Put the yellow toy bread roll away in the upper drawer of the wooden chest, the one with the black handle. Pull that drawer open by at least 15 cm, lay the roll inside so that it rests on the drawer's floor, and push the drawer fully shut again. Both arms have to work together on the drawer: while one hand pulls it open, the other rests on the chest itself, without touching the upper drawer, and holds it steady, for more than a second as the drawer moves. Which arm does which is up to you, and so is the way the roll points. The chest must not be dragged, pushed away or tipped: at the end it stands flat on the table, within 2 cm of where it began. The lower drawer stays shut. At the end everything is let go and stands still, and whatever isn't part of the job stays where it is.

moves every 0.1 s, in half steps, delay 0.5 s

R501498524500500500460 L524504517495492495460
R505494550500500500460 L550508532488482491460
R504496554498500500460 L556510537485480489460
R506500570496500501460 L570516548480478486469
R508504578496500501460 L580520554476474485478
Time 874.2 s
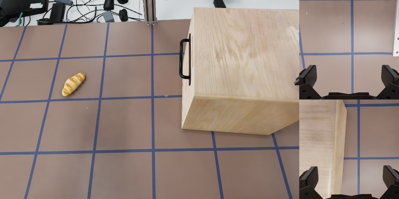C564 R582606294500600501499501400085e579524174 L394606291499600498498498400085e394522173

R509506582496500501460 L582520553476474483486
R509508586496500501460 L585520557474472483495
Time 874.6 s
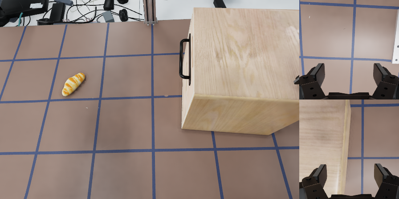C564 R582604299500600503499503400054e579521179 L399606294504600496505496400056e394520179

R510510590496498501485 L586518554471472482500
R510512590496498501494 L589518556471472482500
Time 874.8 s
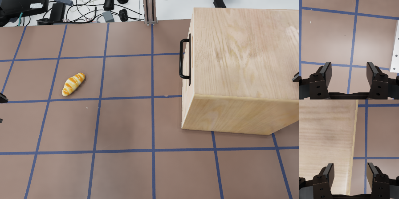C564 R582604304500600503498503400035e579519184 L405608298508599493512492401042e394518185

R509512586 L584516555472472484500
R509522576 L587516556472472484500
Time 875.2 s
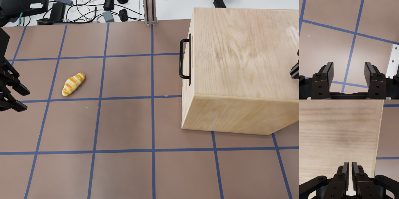C564 R583604317500600502498502400002e580516198 L417610306520597485525480405042e395515201

R506538536 L586516554471474482500
R503538524 L589516556471472482500
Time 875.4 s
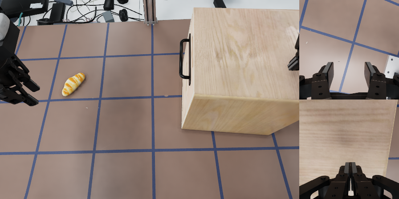C564 R583605321500600501498501400002e580515202 L422611309524595482529475408042e395514206

R504534516 L584516555474474483500
R503530512 L587516556473474482500
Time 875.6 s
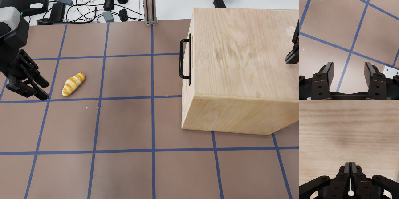C564 R584606325500600501497501400002e580515207 L427612313529593480535470411042e395514213

R502528508 L589516558471472482500
R503526505 L586514554473474482500
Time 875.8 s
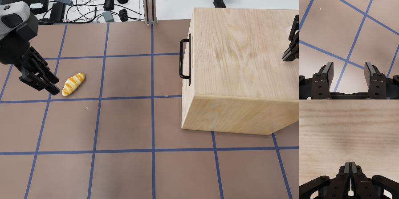C564 R584608328500600501497501400002e580515211 L433613317535591477539463415042e396515219

R502528502 L587516556473474482500
R502530502 L589516558473474482500
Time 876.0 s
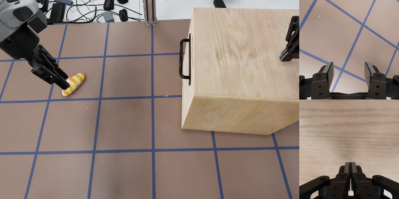C564 R584611329500600500497500400002e580515213 L439614321541588475543458420042e396516225

R502530500 L584514555474474483500
R502524500 L587516558474474483500
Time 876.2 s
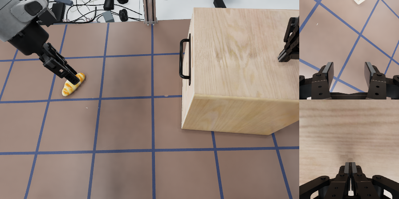C564 R584612330500600500497500400002e580515214 L444615324546585474546452426042e397517230

R502518500 L590516562473472482500
R502518500 L588516560476474483500
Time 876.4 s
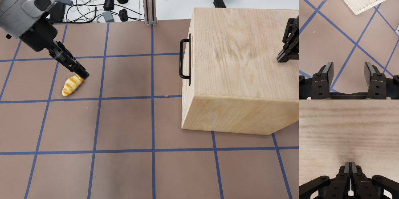C564 R584613330500600500497500400002e580515215 L450616328552581473549446431042e398519235

R502518500 L588520562476472483500
R502518500 L591522565478470483500
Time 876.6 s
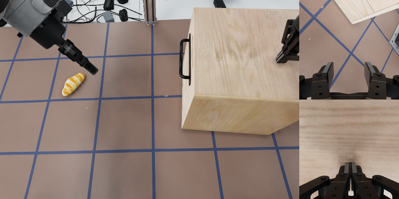C564 R584614330500600500497500400002e580515215 L456616332557577473551441438042e399521240

R502518498 L588522562478472483500
R502518498 L591526559478472483500
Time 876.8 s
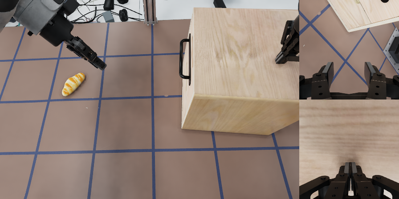C564 R584614330500600500497500400002e580515215 L461617335562573472552435445042e399523245

R502518498 L595528556478470483500
R502518498 L592530553480472484500
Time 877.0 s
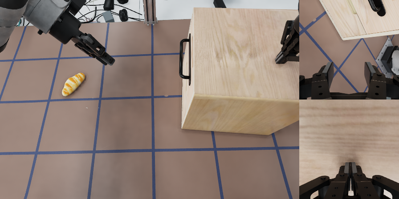C564 R584614330500600500498500400002e580515215 L467618338567569472553430452042e400525249

R502518498 L596532544478472485500
R502518498 L597534537478472485500
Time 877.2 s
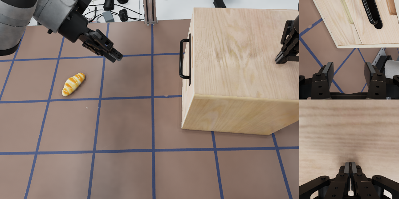C564 R584614330500600500499500400002e580515215 L474619343573564475552424461042e401528253

R502518498 L592534534480472484500
R502518498 L570528527485478487500
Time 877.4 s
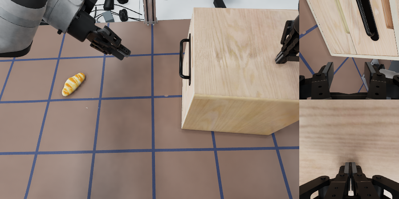C564 R584614330500600500499500400002e580515215 L479620345576560476552421467042e402530256

R502518498 L558526522485482489500
R502518498 L549522517488484491500
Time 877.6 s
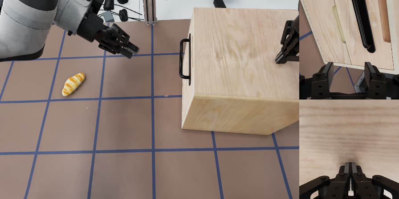C564 R584614330500600500499500400002e580515215 L485622348580556479551418474042e404532259

R502518498 L547518516488484492500
R502518498 L544518514490484494500
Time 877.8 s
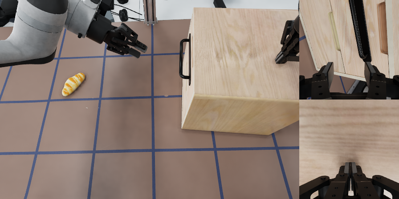C564 R584614330500600500499500400002e580515215 L491624350583552481549415481042e405534261

R502518498 L542518513490486494500
R502518498 L538516512492488494500
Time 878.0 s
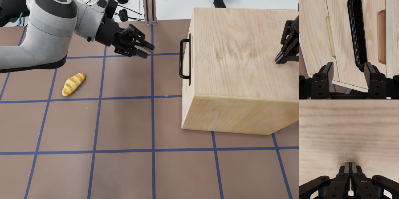C564 R584614330500600500499500400002e580515215 L496626350586549483547413486042e406536263

R502518498 L533516511493490495500
R502518498 L529516510493490495500
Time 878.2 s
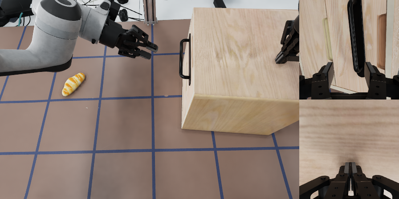C564 R584614330500600500499500400002e580515215 L498627351587547485546412490042e407537264

R502518498 L529516510493490495500
R502518498 L527516510493492495500
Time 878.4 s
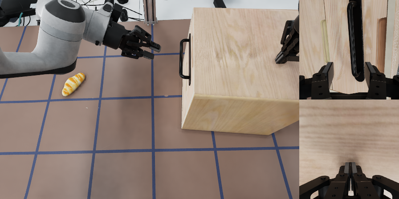C564 R584614330500600500499500400002e580515215 L500627351588545487545411492042e407538264

R502518498 L523514509495494497500
R502518498 L519512510496494499500
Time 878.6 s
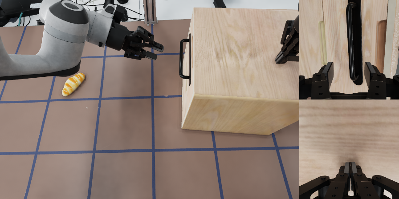C564 R584614330500600500499500400002e580515215 L502628351589544488544410494042e408538265

R502518498 L515508511
R502518498 L515508511
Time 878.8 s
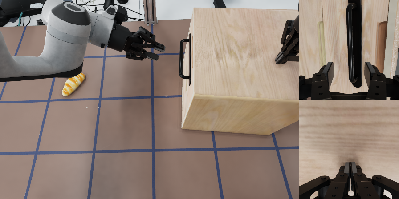C564 R584614330500600500499500400002e580515215 L503628351589543489543410496042e408539265

R502518498 L515506511
R502518498 L515506511
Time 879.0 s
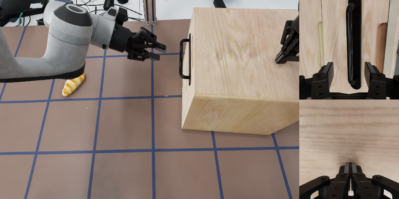C564 R584614330500600500499500400002e580515215 L504629351590542489542409497042e408539265

R502518498 L512506509
R502518498 L510506506
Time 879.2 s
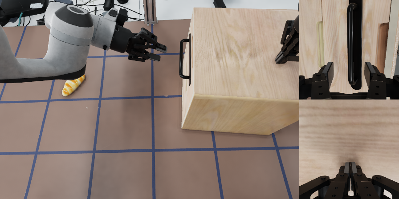C564 R584614330500600500499500400002e580515215 L504629351590543489543410497042e409539265

R502518498 L505506503
R502518498 L500502502
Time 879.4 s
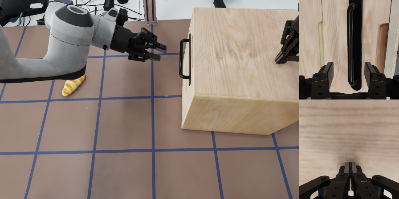C564 R584614330500600500499500400002e580515215 L505629351590543490543410498042e409539265

R502518498
R502518498
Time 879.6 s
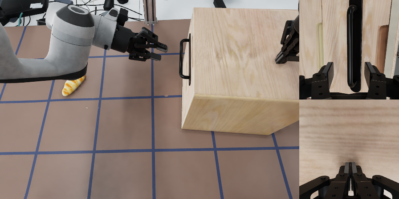C564 R584614330500600500499500400002e580515215 L506629352590542490542409499042e409540266

R502518498 L498498500
R502518498 L498498498
